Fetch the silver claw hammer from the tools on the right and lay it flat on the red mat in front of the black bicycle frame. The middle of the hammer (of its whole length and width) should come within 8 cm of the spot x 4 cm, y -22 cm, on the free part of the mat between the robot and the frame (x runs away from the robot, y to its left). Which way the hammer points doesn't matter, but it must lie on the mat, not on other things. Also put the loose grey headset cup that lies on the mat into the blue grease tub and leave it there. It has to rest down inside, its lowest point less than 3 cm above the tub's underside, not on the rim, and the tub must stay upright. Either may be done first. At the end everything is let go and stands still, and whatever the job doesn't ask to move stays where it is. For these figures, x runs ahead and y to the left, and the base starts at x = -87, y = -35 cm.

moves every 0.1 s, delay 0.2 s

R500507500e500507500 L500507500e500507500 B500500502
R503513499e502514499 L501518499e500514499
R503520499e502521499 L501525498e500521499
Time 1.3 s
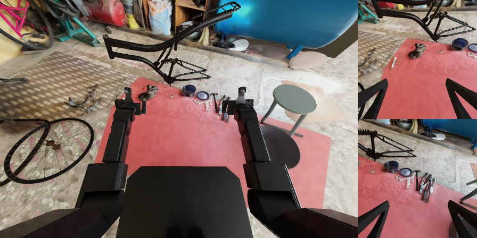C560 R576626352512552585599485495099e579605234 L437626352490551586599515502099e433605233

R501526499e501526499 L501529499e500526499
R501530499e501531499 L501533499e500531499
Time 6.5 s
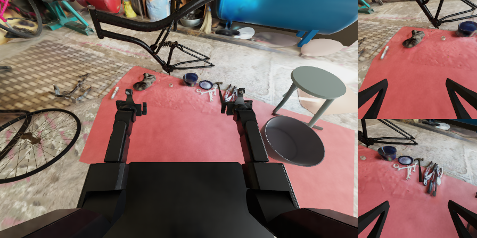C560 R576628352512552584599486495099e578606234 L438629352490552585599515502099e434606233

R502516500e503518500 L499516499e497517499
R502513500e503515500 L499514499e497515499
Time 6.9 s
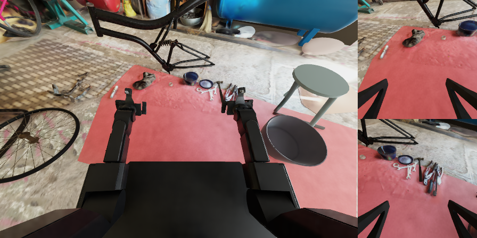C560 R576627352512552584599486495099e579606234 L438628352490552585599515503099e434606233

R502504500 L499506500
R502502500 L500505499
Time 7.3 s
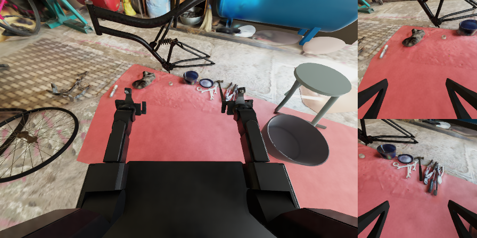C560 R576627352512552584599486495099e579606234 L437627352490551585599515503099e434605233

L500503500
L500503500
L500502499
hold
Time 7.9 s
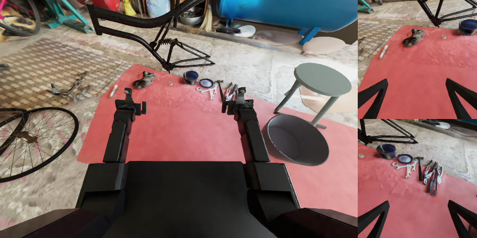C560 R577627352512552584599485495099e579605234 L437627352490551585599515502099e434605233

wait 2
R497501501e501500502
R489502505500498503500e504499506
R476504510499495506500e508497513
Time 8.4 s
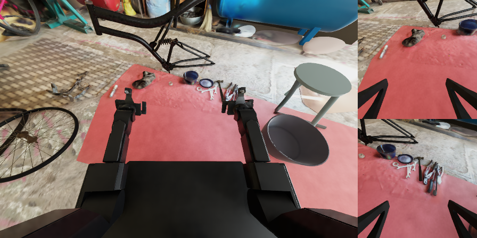C560 R576627352512552584599485495099e579605234 L438627352490551585599516502099e434605233

R468506514498494507500e511494521
R462510517497493509500e514491528
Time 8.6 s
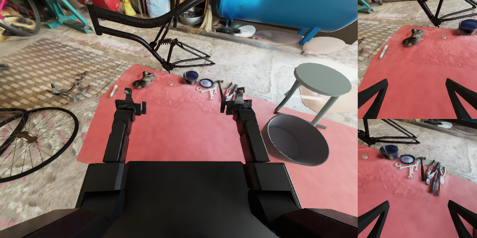C560 R573627352508553585599489497099e580605235 L438627352490551585599516502099e434605233

R459517514495493509500e517489531
R461526507491493507500e518486533
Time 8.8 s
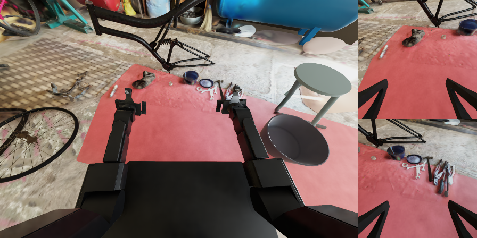C560 R566628355501554584600497501099e583604239 L438627352490551585599516502099e434605233

R466534500487494506500e519484534
R476540495485496504500e518482534
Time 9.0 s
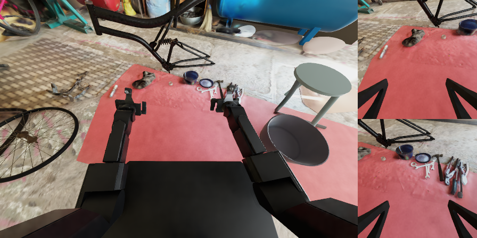C560 R557632357492557582600505506099e586601245 L438627352490551585599516502099e434605233

R488544490484498500500e518480534
R501548484482500497500e517479532
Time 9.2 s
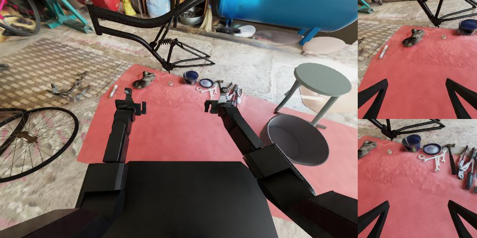C560 R550638356486564575599512508099e590598251 L438627352490551585599516502099e434605233

R514548480482502495500e516478529
R526545479483504493500e514479526
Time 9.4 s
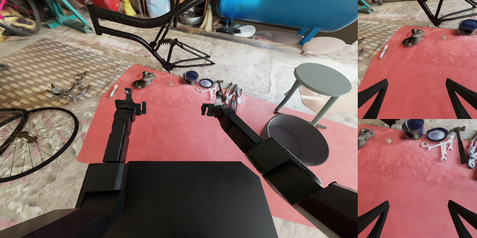C560 R547647353484573567599515507099e593594257 L438627352490551585599516502099e433605233

R535540479484505491500e513480523
R539533480486506490500e510482519
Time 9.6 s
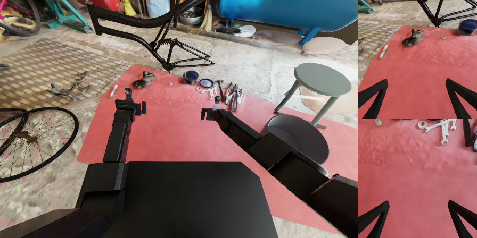C560 R550657348487581557599514502099e596590263 L438627352490551585599516502099e433605233

R538525484489505491500e509485515
R530517488493504493500e506488511
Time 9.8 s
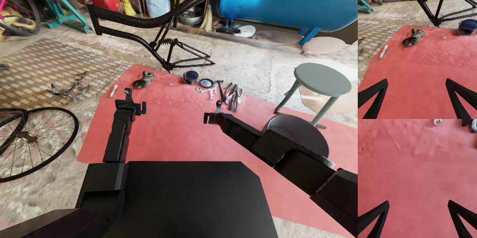C560 R554663345491586550599511498099e598587266 L438627352490551585599516502099e433605233

R521509495496503495500e504493507
R509502500e501497504
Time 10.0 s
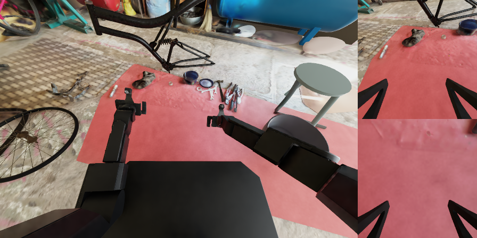C560 R563670340499591541600504493099e600584269 L438627352490551585599516502099e433605233

R502498504
R500498504
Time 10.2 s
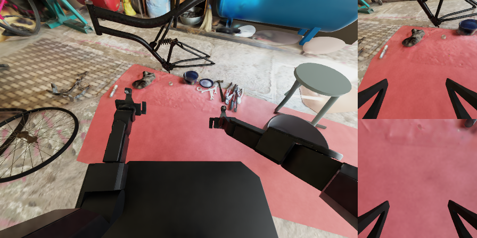C560 R566671338503592539600501491099e601583270 L438627352490551585599516502099e433605233

R500498504
R500498504
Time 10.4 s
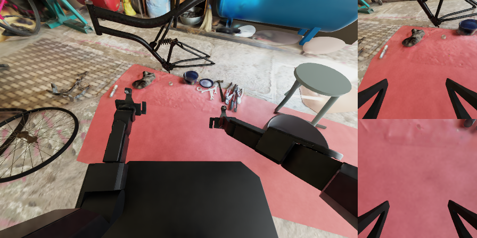C560 R566671338503592539600501491099e601582270 L438627352490551585599516502099e433605233

R500499503
hold
hold
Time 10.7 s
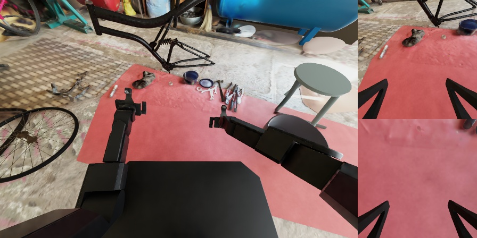C560 R566671339503592539600501491099e601582271 L438627352490551585599516502099e433605233

B505499504
B509498508
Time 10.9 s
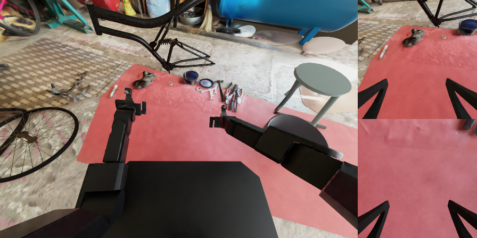C560 R567671339503592539600501491099e601582271 L438627352490551585599516502099e433605233

B514497511
B518495512
B520495513
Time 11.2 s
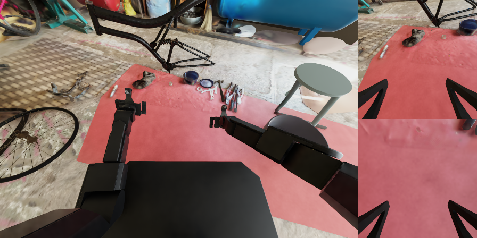C560 R567671339503592539600500491099e601582271 L438627352490551585599516502099e434605233

B520494513
B520494512
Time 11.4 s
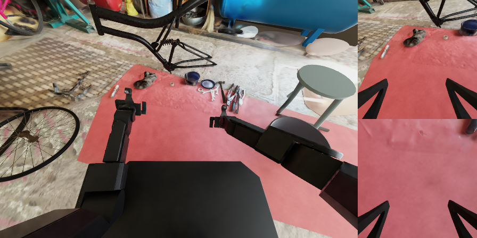C560 R567671339503592539600500491099e601582271 L438627352490551585599516502099e433605233

B520494512
B520494512
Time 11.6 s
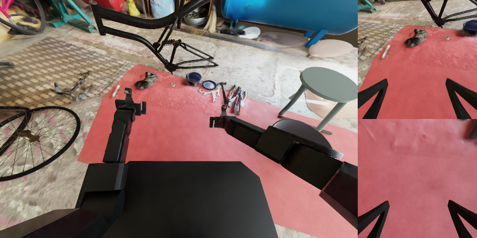C560 R567671339503592539600500491099e601582271 L438627352490551585599516502099e433605233

B520494513
B520494513
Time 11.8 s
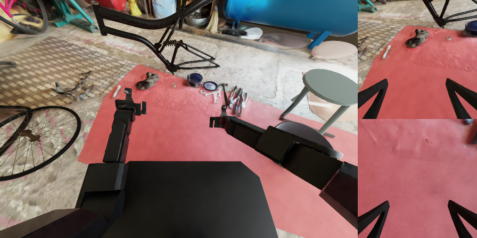C560 R567671339503592539600500491099e601582271 L438627352490551585599516502099e433605233

B520494513
B520494513
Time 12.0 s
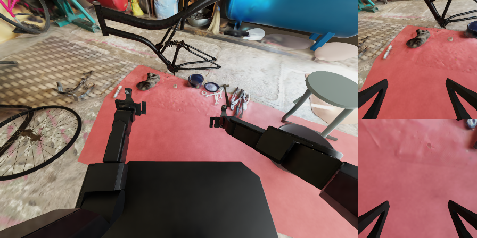C560 R567671339503592539600500491099e601582271 L438627352490551585599516502099e433605233

B520494512
B520494512
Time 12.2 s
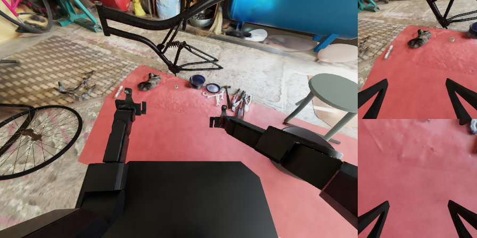C560 R567671339503592539600500491099e601582271 L438627352490551585599516502099e433605233

B520494512
B520495512
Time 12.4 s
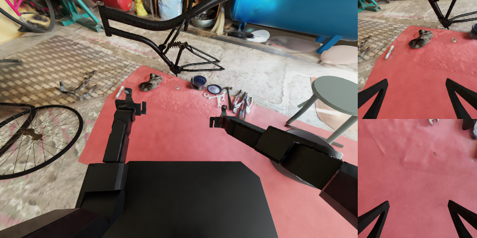C560 R567671339503592539600500491099e601582271 L438627352490551585599516502099e433605233

B520495513
B520495513
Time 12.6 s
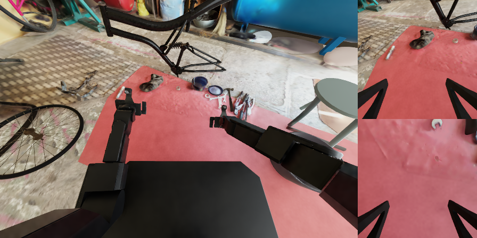C560 R567671339503592539600500491099e601582271 L438627352490551585599516502099e433605233

B520494513
B520494513
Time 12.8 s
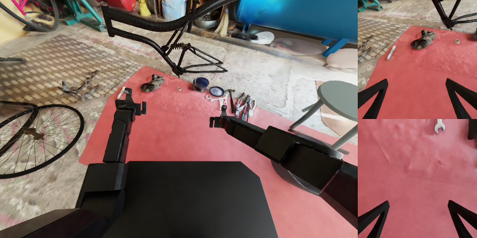C560 R567671339503592539600500491099e601582271 L438627352490551585599516502099e433605233

B520494512
B520494512
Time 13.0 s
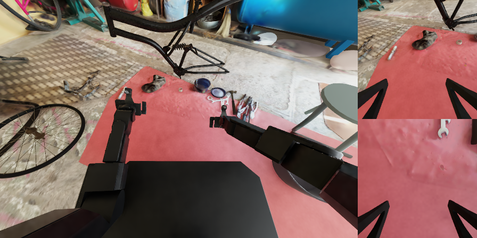C560 R567671339503592539600500491099e601582271 L438627352490551585599516502099e433605233

B520494512
B520494513
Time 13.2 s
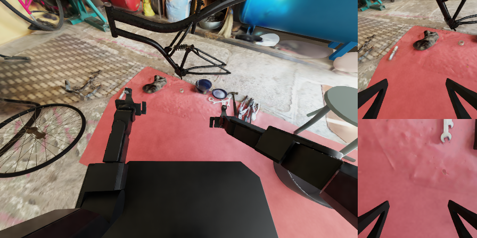C560 R567671339503592539600500491099e601582271 L438627352490551585599516502099e433605233

B520494513
B520494513
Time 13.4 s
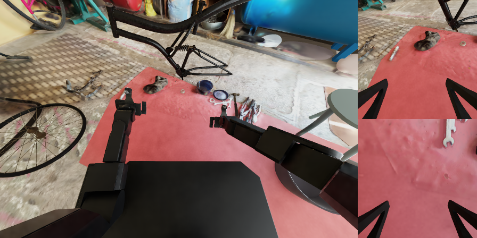C560 R567671339503592539600500491099e601582271 L438627352490551585599516502099e433605233

B520494513
B520494512
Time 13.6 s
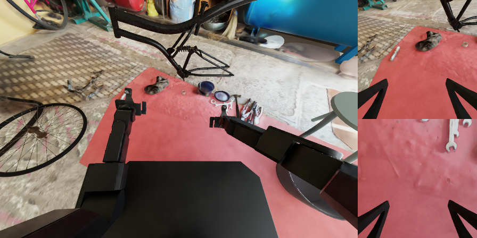C560 R567671339503592539600500491099e601582271 L438627352490551585599516502099e433605233

B520494512
B519494512
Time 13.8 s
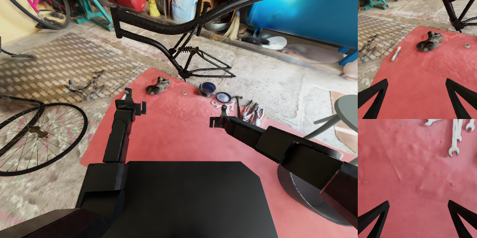C560 R567671339503592539600500491099e601582271 L438627352490551585599516502099e433605233

B519494513
B519494513
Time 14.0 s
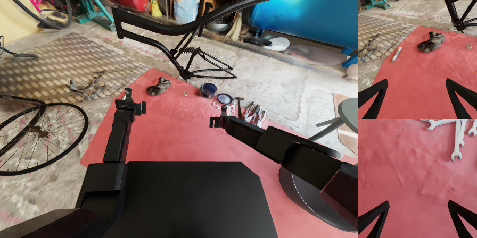C560 R567671339503592539600500491099e601582271 L438627352490551585599516502099e433605233

B520494513
B520494513
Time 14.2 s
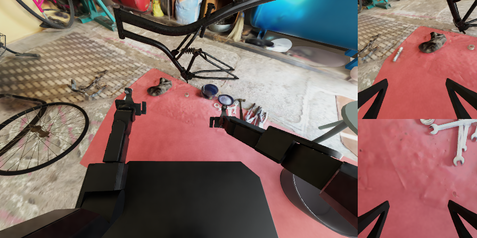C560 R567671339503592539600500491099e601582271 L438627352490551585599516502099e433605233

B520494512
B520494512
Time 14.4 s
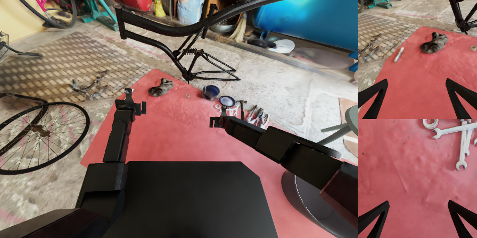C560 R567671339503592539600500491099e601582271 L438627352490551585599516502099e433605233

B520494512
B520494513
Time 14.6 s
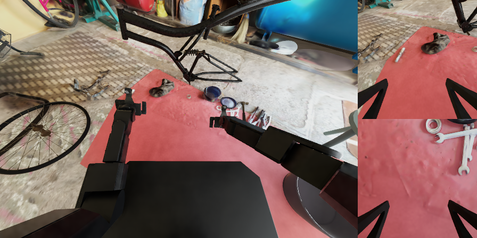C560 R567671339503592539600500491099e601582271 L438627352490551585599516502099e433605233

B520494513
B520494513
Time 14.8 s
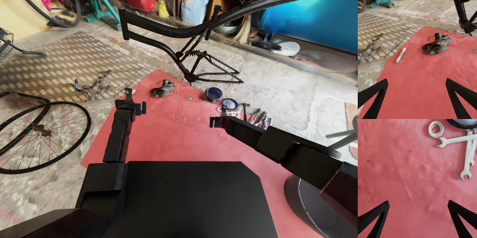C560 R567671339503592539600500491099e601582271 L438627352490551585599516502099e433605233

B520494513
B519494512
